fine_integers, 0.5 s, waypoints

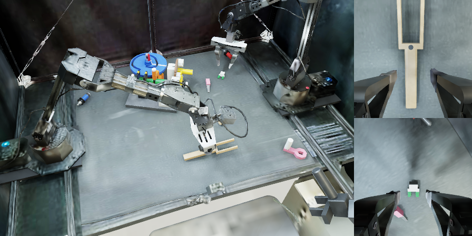R 240 -276 47, -19 16 -97, -63 -77 -1, 42. L -164 -36 54, -3 -26 -97, -100 5 1, 46. Camera -712 228 864, 64 -19 -74, -29 -96 0
24016,-27635,4695,-28555,10178,3554,4195,-16412,-3560,5428,20233,-21213,2537,4585

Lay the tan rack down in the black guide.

24018,-27634,4701,-28554,10180,3552,4204,-16288,-3708,3165,20372,-21327,2456,4616
